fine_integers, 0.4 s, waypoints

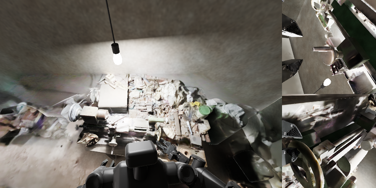R 270 -173 103, 71 65 -27, 67 -50 56, 21. L 120 227 158, 72 -53 45, 13 74 66, 51. Camera -47 -5 1161, 62 -3 -78, -6 -100 -1
26962,-17254,10304,-18956,-15355,-18552,2112,11964,22704,15780,7438,8205,1754,5099

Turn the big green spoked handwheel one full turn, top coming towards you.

28701,-17515,8907,-17823,-19207,-20911,1466,11951,22685,15775,7441,8207,1755,5030
